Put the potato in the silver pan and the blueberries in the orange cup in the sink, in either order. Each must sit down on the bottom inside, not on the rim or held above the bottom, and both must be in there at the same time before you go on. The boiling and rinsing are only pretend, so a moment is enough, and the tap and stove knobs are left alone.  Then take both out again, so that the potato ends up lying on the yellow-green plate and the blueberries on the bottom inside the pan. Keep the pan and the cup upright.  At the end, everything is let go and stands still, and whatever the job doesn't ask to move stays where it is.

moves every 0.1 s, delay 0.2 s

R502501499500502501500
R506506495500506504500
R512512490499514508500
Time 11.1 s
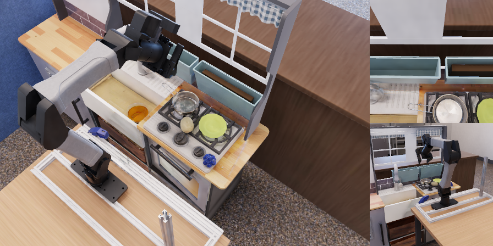C557 R486688423546570555577499436073

R520520484498523512500
R525529477497531517500
R528537469496539520500
R529541461496545523500
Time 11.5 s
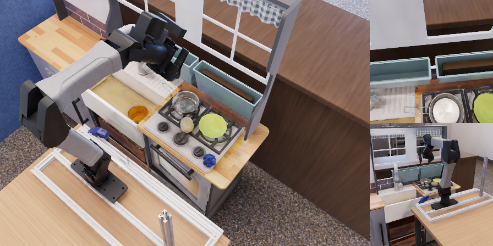C557 R492690421550572548565505424073

R528542455497550523500
R527542451497554522500
R525542447497556521500
R522541446497557519500
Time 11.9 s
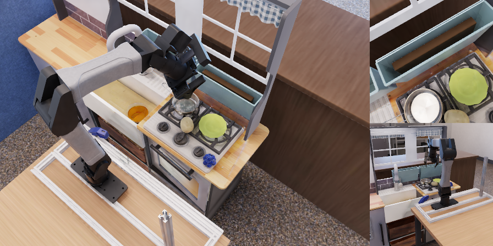C557 R504702408551584521520512403073

R519539444497556517500
R514537445496554514500
R511533448496550512500
R507530453495545510500
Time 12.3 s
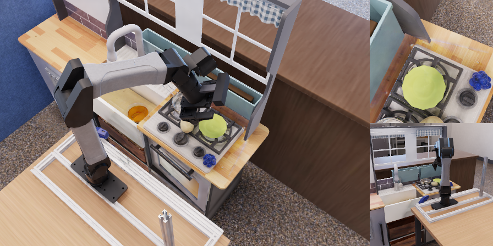C557 R513713391540591493463509407073

R504525459495539508500
R500520467495531506500
R497514477496521505500
R496509487497513504500
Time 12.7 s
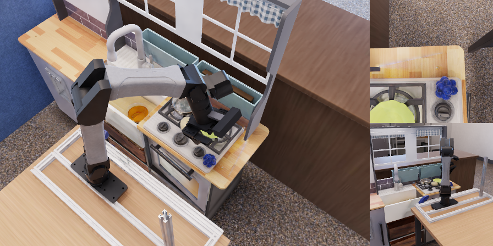C557 R516720378527593476429503430073

R496507493498507504500
R495507495498504504500
R495507495498503504500
R494507495498502504500
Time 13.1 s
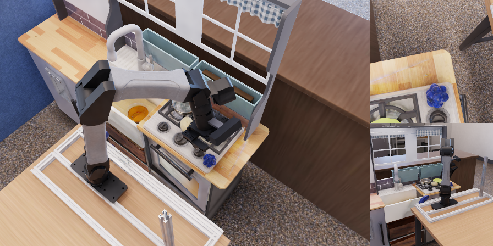C557 R517721376525593473423503437073

R494507495497502504500
R495507496498501504500
R496505497498501503500
R497502499
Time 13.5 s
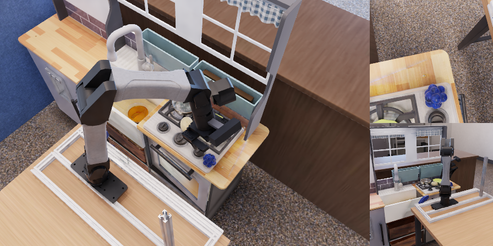C557 R516722376523593471422500438073

R499500499
hold
hold
hold
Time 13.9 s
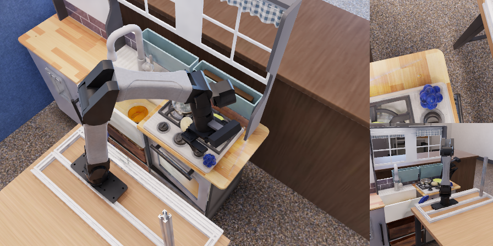C557 R515723375521593470421498439073

R506511496500499499495
R511521492500499499495
R511522492500499499494
R509527492500498500493
R508524495500497500493
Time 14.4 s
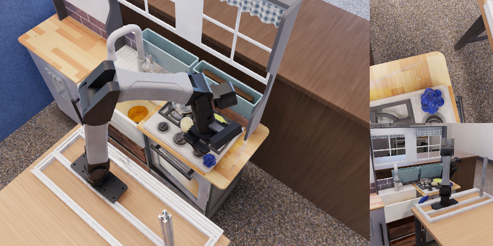C557 R517726373521593469420498440066

R509523496500497499500
R508519497500497499500
R506517498500497499495
R504515498501497499495
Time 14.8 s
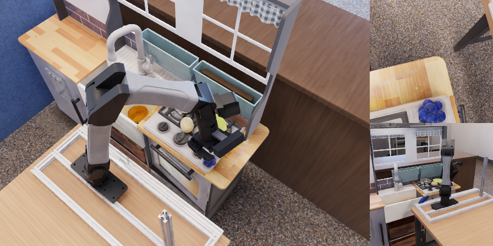C557 R519732371521593469420498440059

R503515498
R502515498
R502515499
R502515499
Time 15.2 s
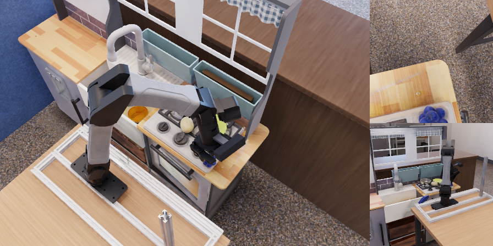C557 R520734370522593469420499440053

R501514499
R500512500
R499509501
R499507502
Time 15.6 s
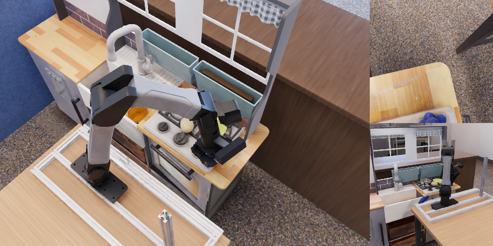C557 R521737369522592469420499440053

R498507502
R498507502
R498507501
R498506501
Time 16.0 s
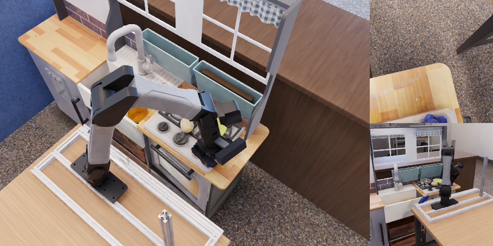C557 R521737369523592469421499439053

R499504501
R500502501
hold
hold
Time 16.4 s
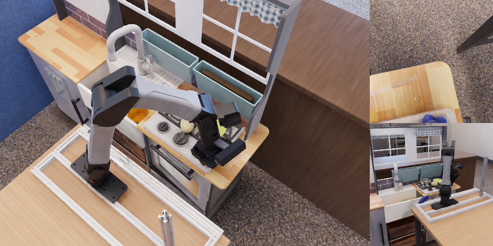C557 R521738369522593470422499438053

hold
hold
R499500500499501500495
R499500500499501500495
R499500500499501500493
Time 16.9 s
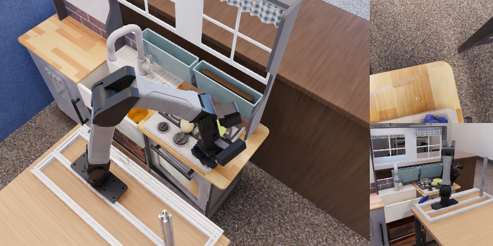C557 R521739370522593471422499438052

R499500500499500500493
R499500499499500500493
R499500499499501500493
R499500499499501500495
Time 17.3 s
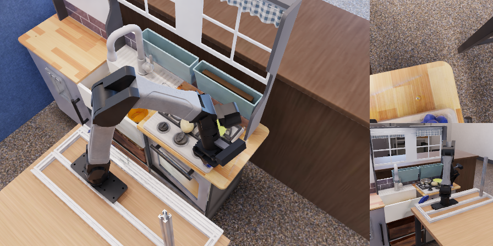C557 R521739370522593471422499438040

R499500499499501500495
R499500498499501501507
R499500498
hold
